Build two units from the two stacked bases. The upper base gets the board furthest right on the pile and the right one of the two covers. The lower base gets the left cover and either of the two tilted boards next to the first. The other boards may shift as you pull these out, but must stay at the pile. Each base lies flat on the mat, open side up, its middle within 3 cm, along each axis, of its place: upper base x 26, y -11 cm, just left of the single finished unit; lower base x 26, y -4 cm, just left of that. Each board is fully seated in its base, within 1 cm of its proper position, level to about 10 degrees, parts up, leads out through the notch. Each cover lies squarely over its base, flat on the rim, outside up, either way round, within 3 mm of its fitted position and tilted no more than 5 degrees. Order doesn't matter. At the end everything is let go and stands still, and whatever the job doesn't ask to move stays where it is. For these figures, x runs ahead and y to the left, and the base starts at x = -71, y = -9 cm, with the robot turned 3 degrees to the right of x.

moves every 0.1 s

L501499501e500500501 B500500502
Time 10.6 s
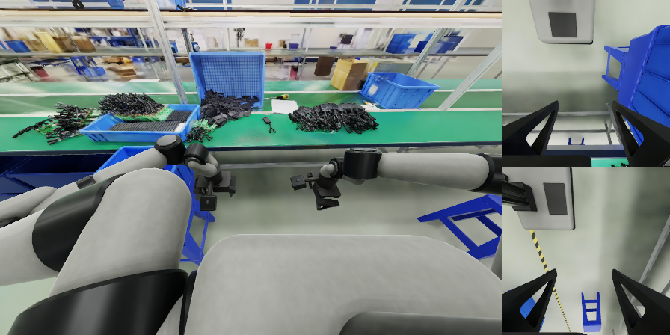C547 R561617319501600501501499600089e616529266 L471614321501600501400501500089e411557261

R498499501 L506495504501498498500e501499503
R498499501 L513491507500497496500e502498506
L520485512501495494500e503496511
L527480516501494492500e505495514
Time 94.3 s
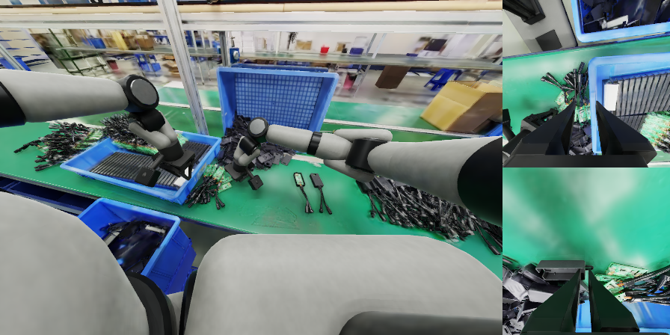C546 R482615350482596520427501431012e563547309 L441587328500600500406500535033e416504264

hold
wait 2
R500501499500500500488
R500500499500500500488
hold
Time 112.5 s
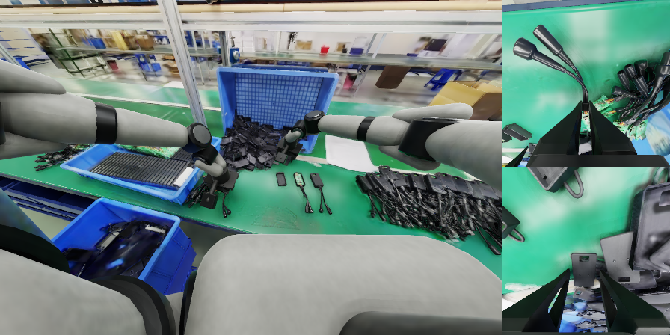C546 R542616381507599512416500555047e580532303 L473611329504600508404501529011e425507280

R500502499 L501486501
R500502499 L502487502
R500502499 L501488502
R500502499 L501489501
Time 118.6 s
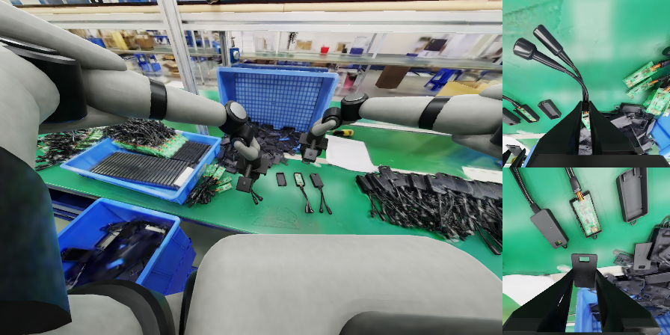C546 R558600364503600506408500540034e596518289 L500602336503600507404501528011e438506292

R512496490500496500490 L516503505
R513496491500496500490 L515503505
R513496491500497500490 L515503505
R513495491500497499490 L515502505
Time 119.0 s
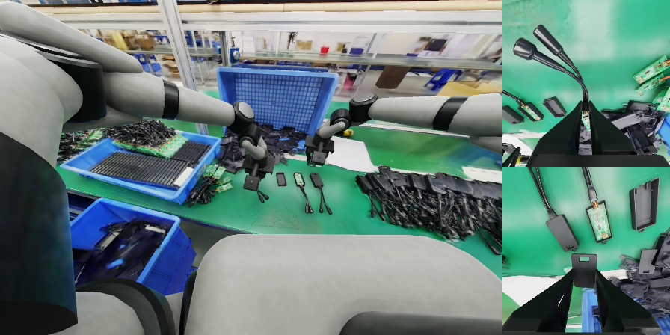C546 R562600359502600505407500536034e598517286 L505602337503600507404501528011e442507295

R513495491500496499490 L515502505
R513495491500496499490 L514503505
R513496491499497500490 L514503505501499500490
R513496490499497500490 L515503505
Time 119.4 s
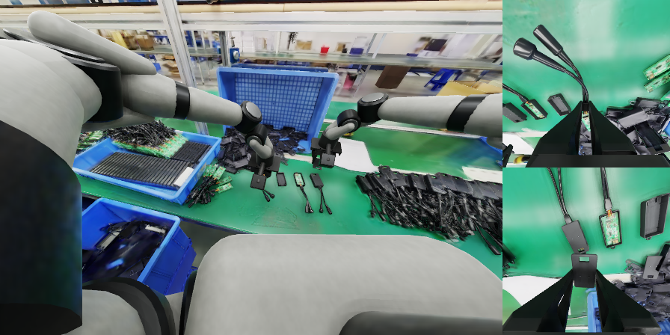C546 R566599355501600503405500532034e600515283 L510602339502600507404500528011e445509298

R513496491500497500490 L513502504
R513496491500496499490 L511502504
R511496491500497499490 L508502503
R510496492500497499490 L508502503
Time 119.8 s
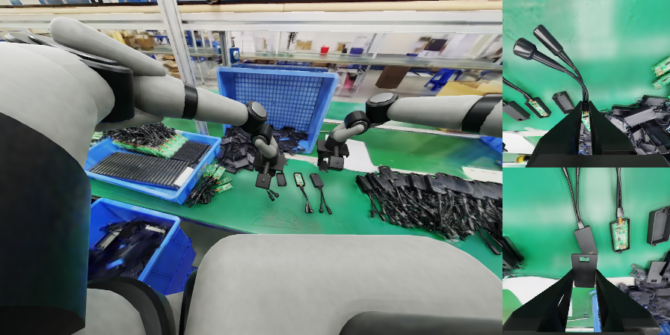C546 R570599351501600502404500528034e602514280 L513603340502600507404500528011e447509299

R510496493 L508502503
R510497494500498500490 L507502503
R508496494500497500490 L507502503
R507497495 L506502503
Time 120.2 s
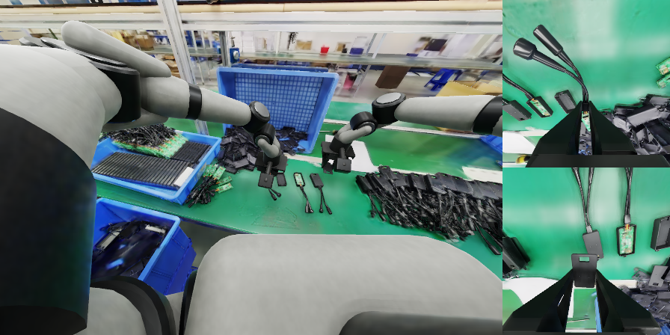C546 R573598349501600502403500525034e603513278 L515603340502600507404500528011e448510300

R506497496500498500490 L506502502
R506497496 L505502502
R506497497 L504501502
R506497497500498499490 L503501502
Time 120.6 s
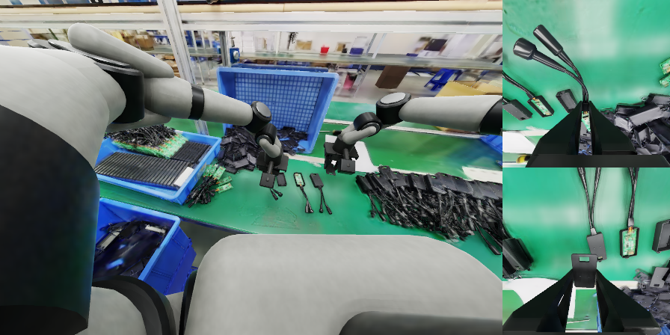C546 R575598347500600501403500524034e604513277 L516603341503600507404500528011e449510301

R504498497 L502501501
R504497497 L502501501
R505497497 L502501501
R506497496500498499490 L502501501
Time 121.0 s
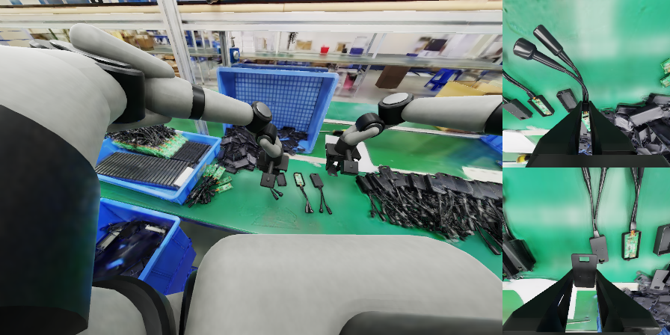C546 R576598346500600501403500522034e604513276 L516603341503600508404500528011e449511301

R505497497
R505497498
R505497498501498500490
R505497497
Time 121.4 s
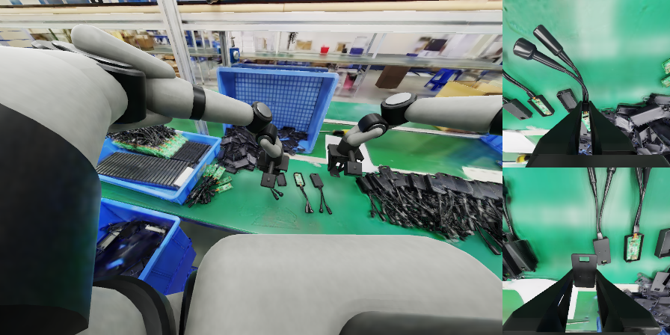C546 R578598344500600501402500521034e605512275 L517603341503600508404500528011e449511301

R505497497
R504497497500499500490
R503497499
R502498500
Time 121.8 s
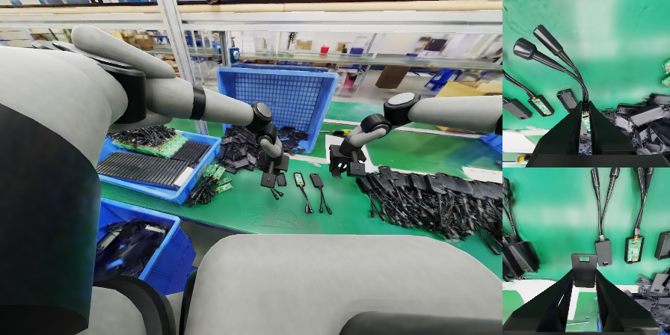C546 R579598343500600500402500520034e605512274 L517603341503600508404500528011e449511301

R501498501
R501498501
R502498501
R501498501
R501498501
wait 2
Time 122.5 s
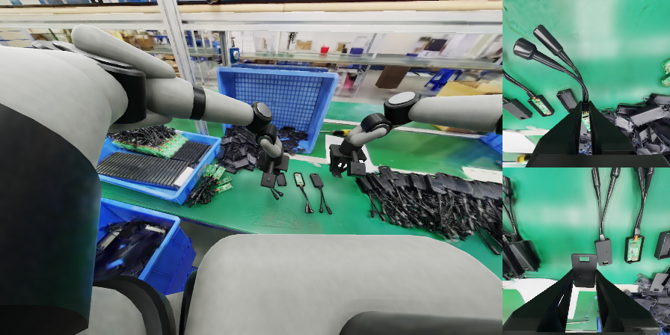C546 R579597343500600501402500519034e605512274 L517603341503600508404500528011e449511301

hold
L505501497498499496490
L509502495496499493490
L513502492494499490490
L514502491493500490490
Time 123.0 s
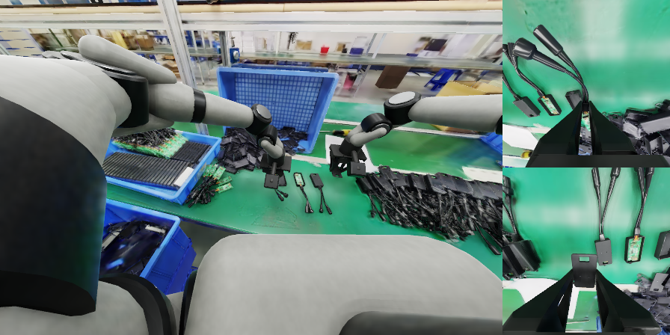C546 R579597343500600501402500519034e605512274 L521604339511599503404510526011e449513302

L513502492493500490490
L508501493495500493490
L509501492495500492490
L511501492494500490490
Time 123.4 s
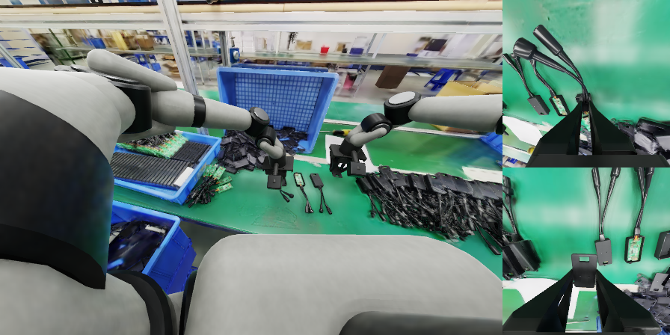C546 R579597343500600501402500519034e605512274 L526604337522597496406523524011e448516303

L512502490493500490490
L507502493495500493490
L508501494495500492490
L510502494495500491490
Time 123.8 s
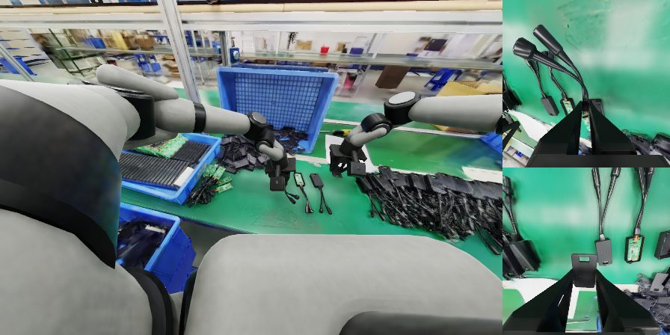C546 R579597343500600501402500519034e605512274 L530605334533594489409535522011e447520303

L506508497496500494490
L502512499498501497490
L500507501
L503504500
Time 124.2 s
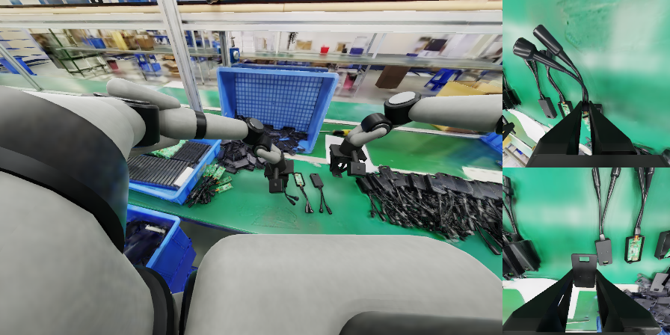C546 R579597343500600501402500519034e605512274 L530609335536592487410538520011e447524304

L502504504
L500504506
L500502505500501499490
L501500503
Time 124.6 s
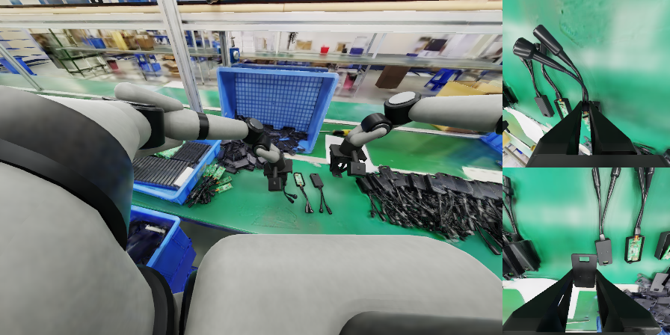C546 R579597343500600501402500519034e605512274 L530610338536592488410538520011e448526305

L501499503
L500500503501502500490
L500500503
L497500500501502503490
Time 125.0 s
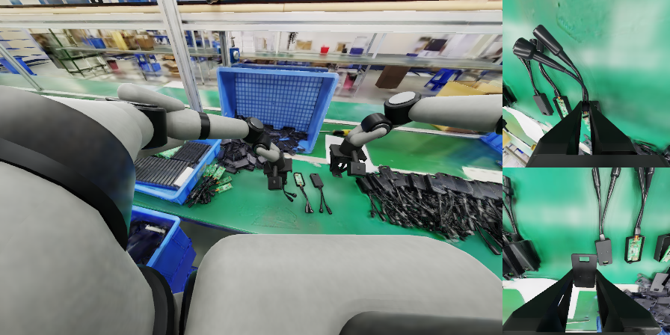C546 R579597343500600501402500519034e605512274 L530611339536593489410537521011e449526305

L495500499501502505490
L493502498501502506490
L495502497500502504490
L495503497500503509490
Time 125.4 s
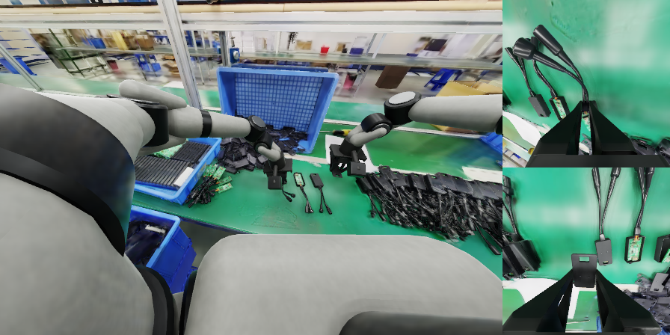C546 R579597343500600501402500519034e605512274 L529611340529595490407531522011e451524306

L495503497500504514490
L498502496502505516490
L500503496504505516490
L499504497503503512490
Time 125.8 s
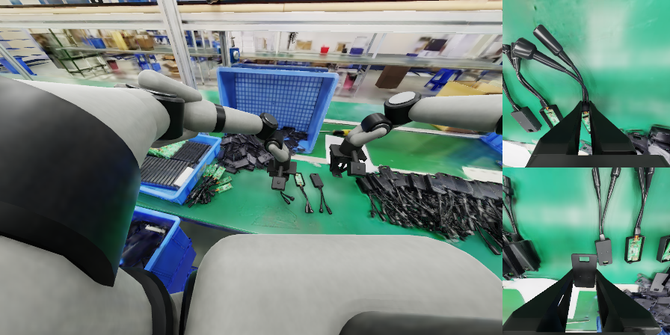C546 R579597343500600501402500519034e605512274 L528612339509599492405511528011e457522307

L500504499504502506490
L497505500506501503490
L496506499508501503490
L498505499506501502490
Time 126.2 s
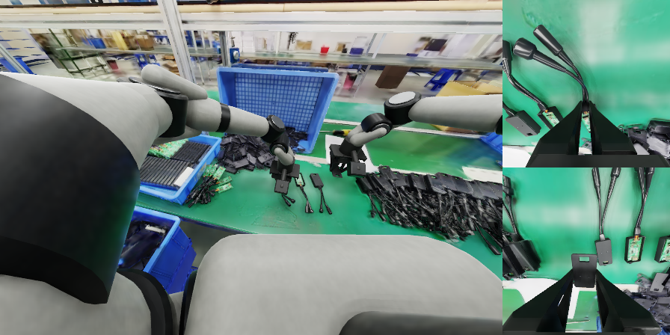C546 R579597343500600501402500519034e605512274 L528613339504600500404504529011e459520307

L497505499506501502490
L497507500507500501490
L496507500505500501490
L496506499
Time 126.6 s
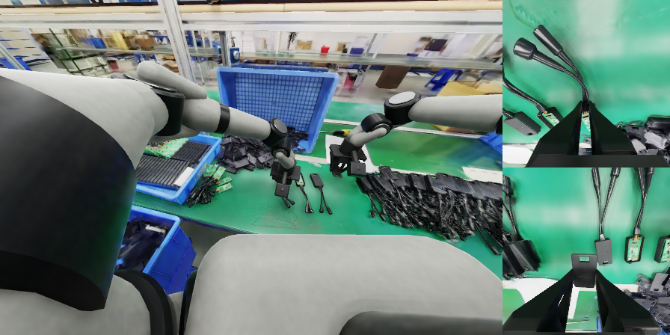C546 R579597343500600501402500519034e605512274 L529614339503600507405501530011e458519306

L496506500
L495506499
L495505500
L495505500
L496505500
L496505500
L495505500
L497502499500499500490
L499499499499499499490
L502496498499498497490
L503493498499499496490
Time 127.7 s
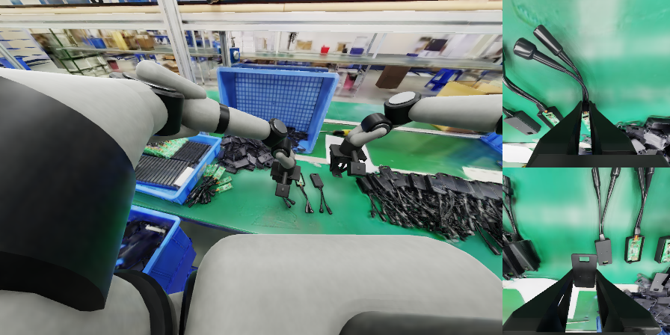C546 R579597343500600501402500519034e605512274 L529613339504600507404502528011e457519306

L502494498497499494490
L502496500495499492490
L500497500493499489490
L498499499492499487490
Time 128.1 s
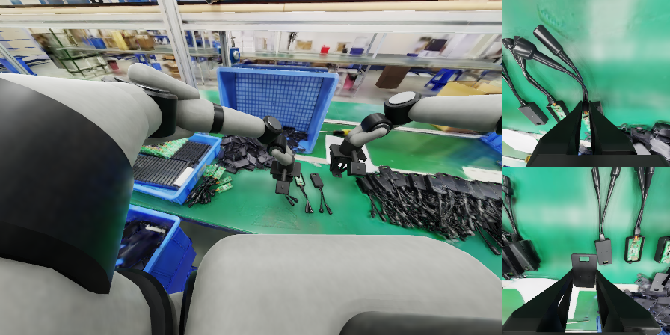C546 R579597343500600501402500519034e605512274 L531611338516599500405516526011e455520306

L496500501494499489490
L496500502496500492490
L497500503498500496490
L498500506
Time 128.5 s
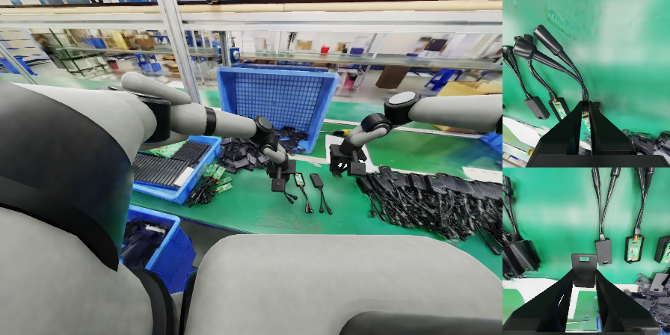C546 R579597343500600501402500519034e605512274 L530611340525597496406525524011e452522306

L498500505
L497500502500502502490
L496501500500502504490
L497500500500502503490
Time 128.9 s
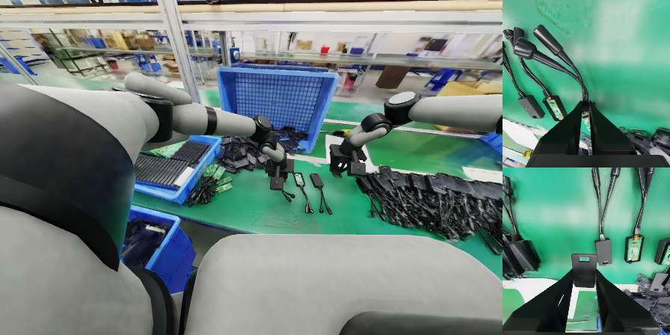C546 R579597343500600501402500519034e605512274 L529612342522597496406523524011e453522306

L496501499500502506490
L494501499501502509490
L497502499502503511490
L498505498503503512490
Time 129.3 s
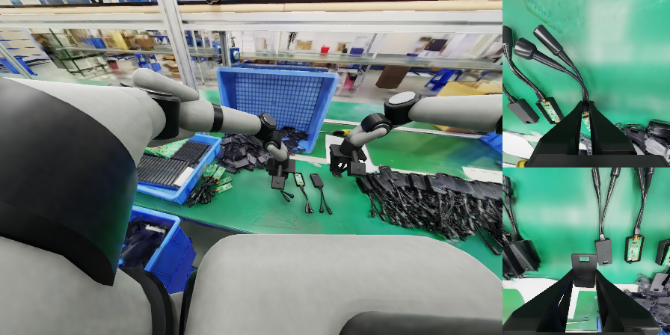C546 R579597343500600501402500519034e605512274 L527612342511599498404511526011e456521307

L498504498503502508490
L500503498503501505490
L499504500504501504490
L499505500504501504490
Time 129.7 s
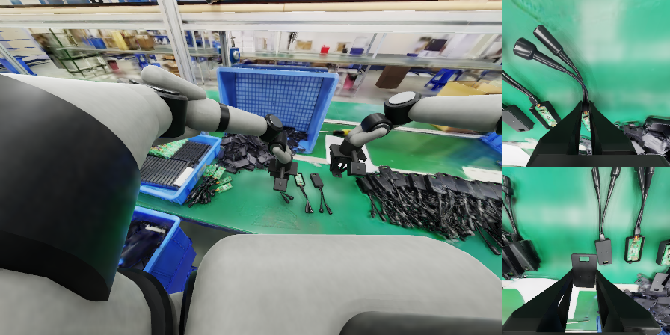C546 R579597343500600501402500519034e605512274 L528614342504600502404503526011e459521307

L502505498503502502490
L502504499503501501490
L502504498503501501490
L502504497
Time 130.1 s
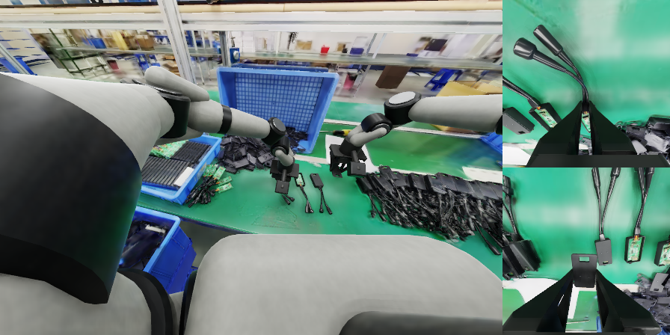C546 R579597343500600501402500519034e605512274 L529615343503600506404501526011e460521307

L501502498
L499501499
L498501499
L498501499
L498502499
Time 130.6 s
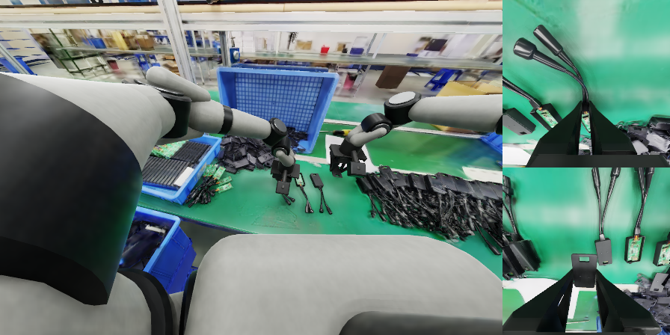C546 R579597343500600501402500519034e605512274 L529615342503600507404501527011e460521307

L498501499
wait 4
L500501500
L500502500
L500502500501500500516
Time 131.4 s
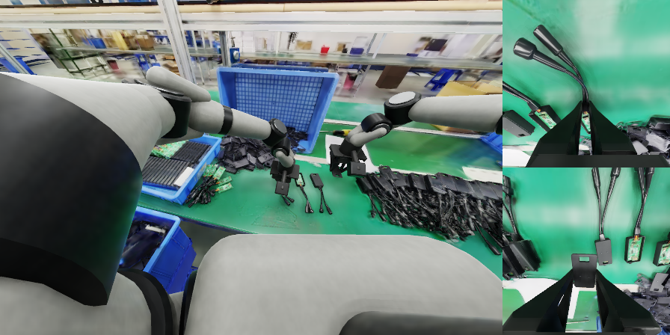C546 R579597343500600501402500519034e605512274 L529616342502600507404500528011e460521307

L501502500501500500516
L501501499500500499514
hold
hold
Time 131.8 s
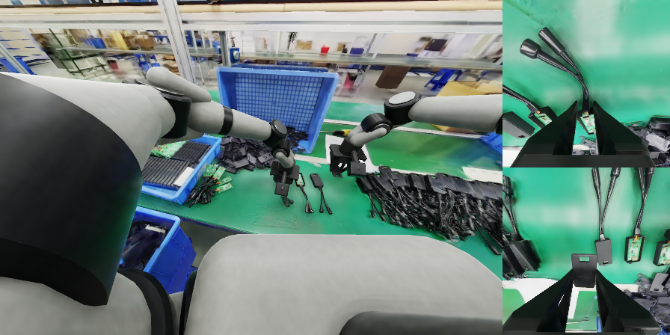C546 R579597343500600501402500519034e605512274 L529616342502600508404500528025e460521307

hold
hold
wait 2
L501494501
L501487501
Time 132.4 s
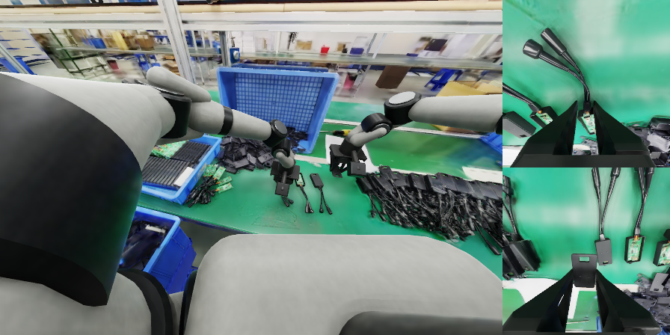C546 R579597343500600501402500519034e605512274 L529615342503600507404500528025e460520307

L500484500
L499483502
R498501501500499500490 L494485501
R495501501 L492485500
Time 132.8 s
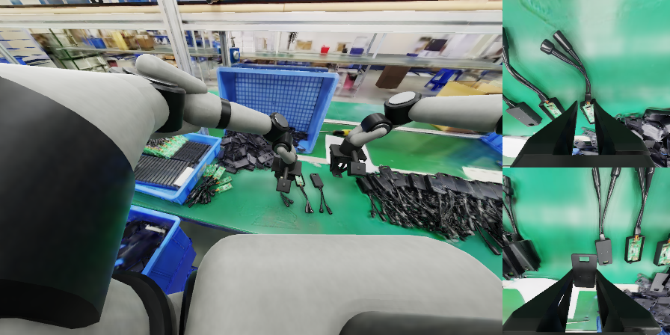C546 R579597344500600501402500519034e605512274 L529610342503600508404501528025e459517306

R494502501500498499490 L490484500
R492503502 L490484500
R492503503 L491484499
R493503502500498499490 L491484500
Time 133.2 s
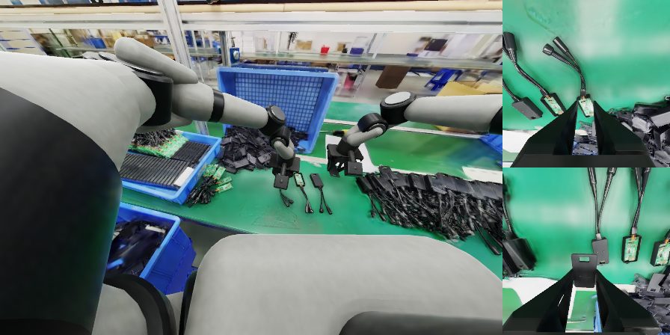C546 R577598344500600501402500518034e604512275 L526604341503600508404501528025e456513304

R493503501 L492485500
R492503502500497500490 L489487499501499501500
R490504503500497500490 L488487498
R489505502499497499490 L486488499
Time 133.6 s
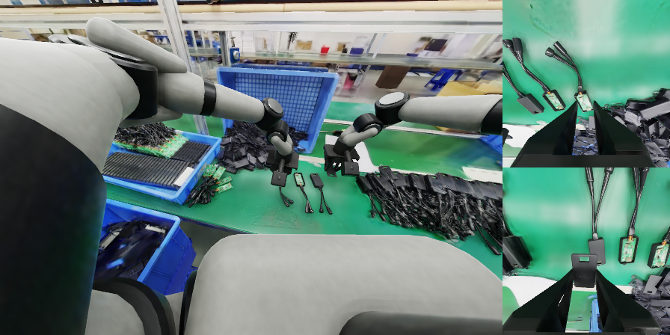C546 R574598345501600501401501515034e604513277 L524599341504600509404501528025e453509302

R489506502499497499490 L485489500
R490506502 L486489497501500501500
R490506501500498500490 L487488497
R491505502500498499490 L486489497
